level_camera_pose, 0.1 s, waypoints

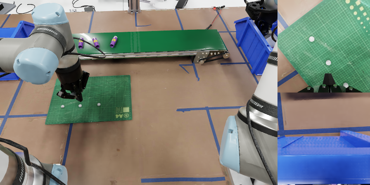R 535 585 803, 1 100 1, -2 -1 100, 18. L -212 569 455, 0 100 0, 53 0 85, 0. Camera 631, 0 76 65, 100 1 0
R634646451501600501498499600018 L447642364500600500553500585000

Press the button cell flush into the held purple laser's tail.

R634647450501600500498500600032 L447642364500600500553500585026
